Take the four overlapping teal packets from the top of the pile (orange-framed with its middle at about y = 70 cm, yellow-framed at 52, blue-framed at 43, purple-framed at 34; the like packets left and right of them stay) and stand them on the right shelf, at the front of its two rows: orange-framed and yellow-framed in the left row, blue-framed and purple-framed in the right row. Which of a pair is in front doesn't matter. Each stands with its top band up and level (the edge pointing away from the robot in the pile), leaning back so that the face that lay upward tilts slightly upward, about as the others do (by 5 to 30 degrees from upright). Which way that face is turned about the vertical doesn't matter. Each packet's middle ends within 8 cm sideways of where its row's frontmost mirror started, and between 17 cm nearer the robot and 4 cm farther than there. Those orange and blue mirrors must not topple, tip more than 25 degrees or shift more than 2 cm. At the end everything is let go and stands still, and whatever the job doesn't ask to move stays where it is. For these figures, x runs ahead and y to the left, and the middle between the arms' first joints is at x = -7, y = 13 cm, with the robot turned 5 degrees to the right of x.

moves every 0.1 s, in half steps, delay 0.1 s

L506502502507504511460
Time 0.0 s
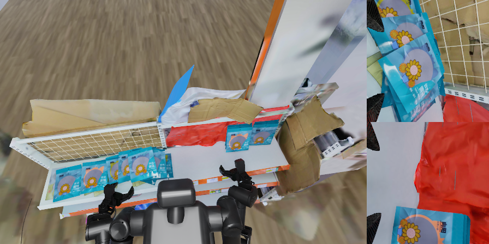C556 R565806375475559577596502529095e560795256 L404805342520557579597499477095e416766211

L514502507515510519460
L532516502516516529460e478428464
L538520505521520540472e456420471
L552528500515526541488
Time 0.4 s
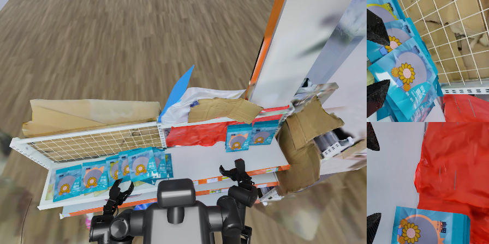C556 R565806375475559577596502529095e560795256 L406803346515549586593522471055e414759207

L550532499513524543495
L550524507513524545500e439476512
L551526509507522545500e435488520
L555526512501524544500
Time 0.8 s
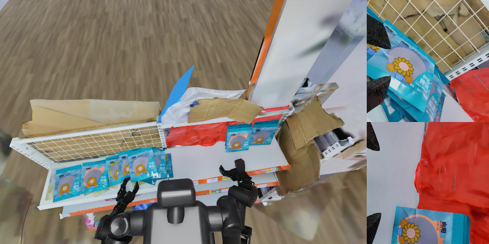C556 R565806375475559577596502529095e560795256 L414808348513545589573556461048e404753208

L557524514499522542500
L559518522495520542500
L565518524489520541500
L570514529487520539500
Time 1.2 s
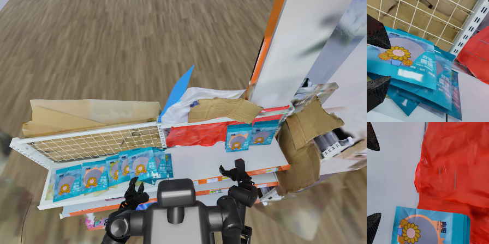C556 R565806375475559577596502529095e560795256 L423815350509553584543574449048e394758216

L572516531483520537500e506616591
L570516529482518531500e539614583
L560514530482512527500
L542508525487508519500
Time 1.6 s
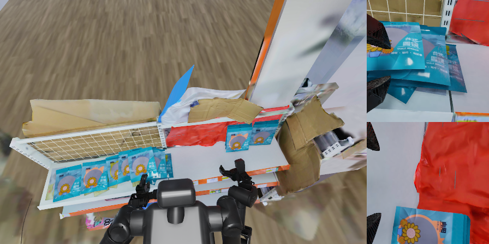C556 R565806375475559577596502529095e560795256 L434819353502567574515573434048e394777232

L531502522493506510500
L513500515
L505498508
L502498504
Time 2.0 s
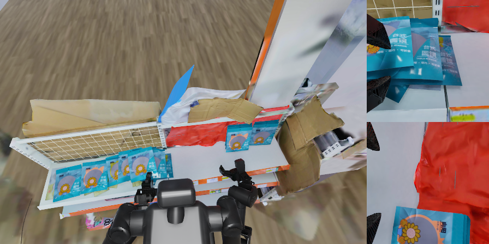C556 R565806375475559577596502529095e560795256 L439821356500571571507570429048e400786239

L502498504
L500498504
L500498504
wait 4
L497508518
L496514536
L493510542
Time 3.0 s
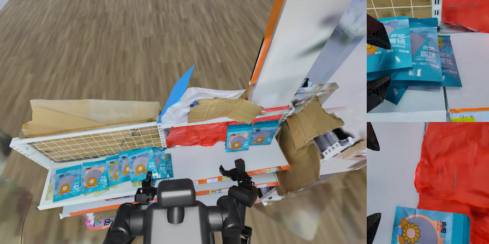C556 R565806375475559577596502529095e560795256 L439822358500571571507570429048e400787241

L493502538
L494500536
L494500536
L494502536
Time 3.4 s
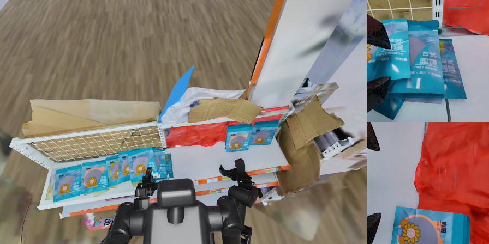C556 R565806375475559577596502529095e560795256 L438823365500571571507571429048e401790247

L496502536
L496488524520500499500
L495472512540500501500
L497486486540500501494
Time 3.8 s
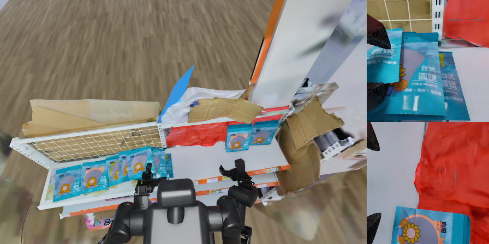C556 R565806375475559577596502529095e560795256 L437820373500561579507579439048e401790249

L499492480538500499493
L500504474536500500482
L500510474536500500484
L502516474536500500470
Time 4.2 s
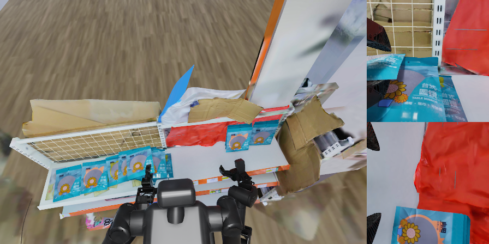C556 R565806375475559577596502529095e560795256 L437814372500532595507594468036e399784238

L500518476538500501477
L501518480520500499475
L501514486500500500484e511496487
L501486482502500500490
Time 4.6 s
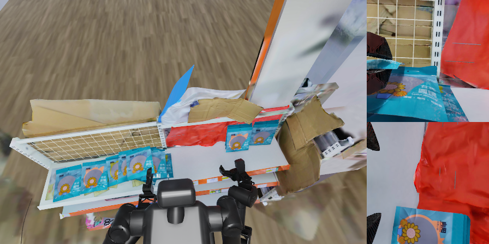C556 R565806375475559577596502529095e560795256 L437816369500512599507599488010e400782234

L502474472508498501491
L505468456510500501491
L506462446512500499491
L505468450510500499491
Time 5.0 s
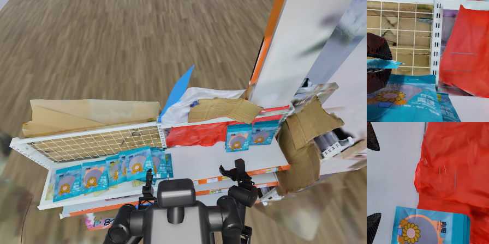C556 R565806375475559577596502529095e560795256 L438809364500504600507600496009e400780230

L505478458506500500491
L502490474
L501500486
L500502494
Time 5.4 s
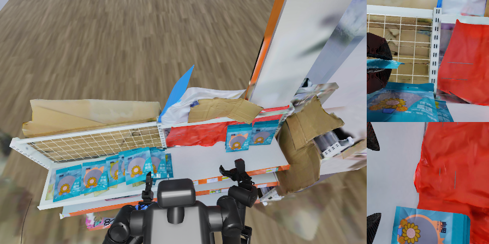C556 R565806375475559577596502529095e560795256 L439805359500500600507600500009e399776226

L500502494
L498502494
L498502494
L498500496
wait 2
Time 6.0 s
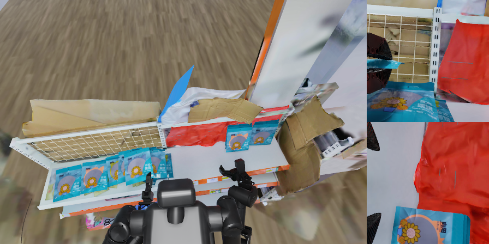C556 R565806375475559577596502529095e560795257 L439805358500500600507600500009e399775225

hold
hold
R483488507500490496460 L506496498506506506491
R467476512503482490460 L512492495509512515491
R443454520503468482460 L523494492514522525491
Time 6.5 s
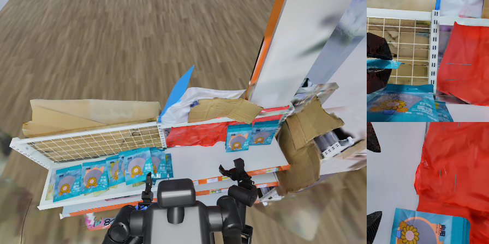C556 R563805375473559576594500533083e563794258 L439804357503497600504600503009e397774226

R424442523501458480461 L529492490520530531491
R420434527502452476477 L529496490522532536491
R422434525500452476487 L526494494522532536491
R426434523497452478495 L526494498524532536491
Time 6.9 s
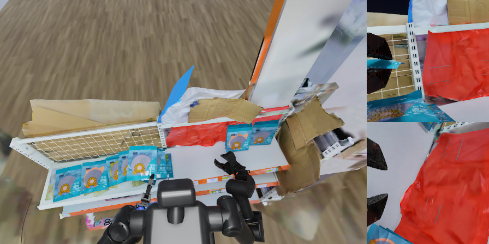C556 R548795379460564565580490559040e581788273 L445803354525487596484597517009e388771231

R430432521497454478500 L524492498524532536491
R437434520493456478500 L524496498524532536491
R437434518492456477500 L524494498524532536491
R441434518492458477500 L522496497524532536491
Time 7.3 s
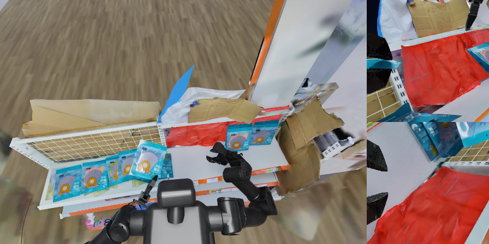C556 R532784380450574545553486583037e597773299 L451802352551482584467586539009e378768239

R441434514490460477500 L520496499526532536491
R443432514488460477500 L520498499524530536491
R443432512486460477500 L520498499524530536491
R445432512485462479500 L520498499524532536492
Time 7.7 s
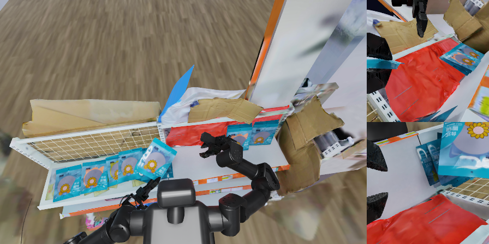C556 R519774380451585519523492597037e597751323 L457802349573485567459568560009e371764248

R443434508483462479500 L518498501524532536492
R442438504481462479500 L518496501526532534492
R442440502481462479500 L520496501526530534492
R442442498479464479500e420386553 L518498505524526532492
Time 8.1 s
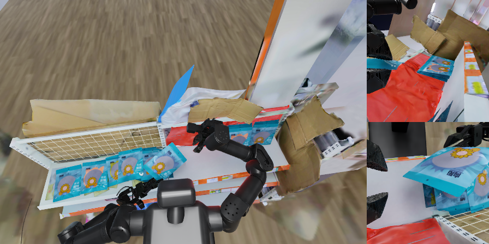C556 R508764379463593492494507600037e586730340 L462803347589497545461546580009e365759257

R442444494475466478500e415368538 L516494505520524527492
R450444499479470481500 L510492507515516517492
R458450501485474483500 L505490508511510511492
R472466500489484487500 L504494506506504504492
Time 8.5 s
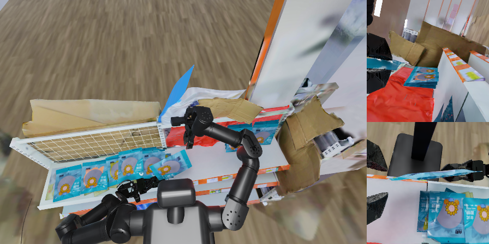C556 R497754376480592467472527592037e571709347 L465804346595508532467530590009e362756263

R484478503495492490500 L501492508
R494488504498496494500 L499494508
R498494502 L499494508
L499496508
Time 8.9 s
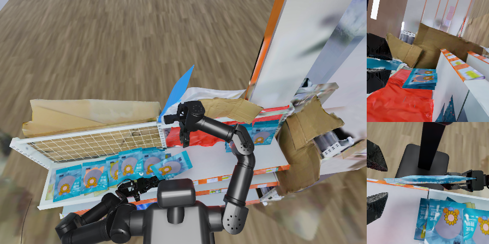C556 R494751376488592462468533589037e562699347 L465804346595509530468529590009e362756264

L499496508
L500498504
hold
hold
